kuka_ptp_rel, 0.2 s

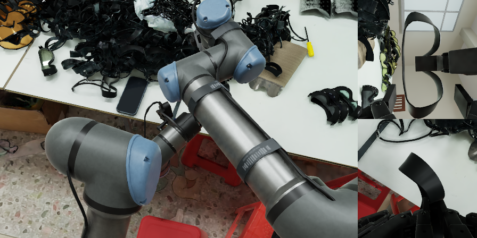R joints -58 -111 -83 -77 77 2, 634 -136 220, 11 -19 -98, 48 -85 22, 13. L joints -106 -140 -109 77 64 -95, 588 -129 216, 73 -67 14, -9 10 99, 73. Camera 74 -30 997, 48 2 -88, 6 -100 1

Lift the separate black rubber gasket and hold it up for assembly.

R: GRIP(0.0)
L: PTP_REL {A1 -0.03, A2 -0.08, A3 0.22, A4 -0.16, A5 0.03, A6 0.00}
L: GRIP(73.1)
